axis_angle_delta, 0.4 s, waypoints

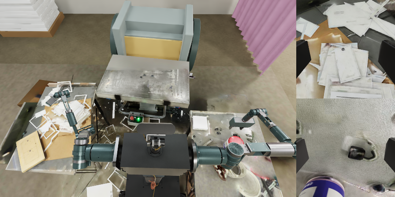R 322 -689 82, 0 -4 -100, -4 -100 4, 80. L 515 885 180, 33 58 -75, 87 -50 0, 73. Camera -190 21 1320, 54 3 -84, 3 -100 -1

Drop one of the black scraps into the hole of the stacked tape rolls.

right position: -3.4 -2.1 -0.8; rotation: 0.28 -0.02 -0.96 8.2
left position: 0.0 0.0 0.0; rotation: -0.42 -0.41 0.81 0.1; gripper: 7.4
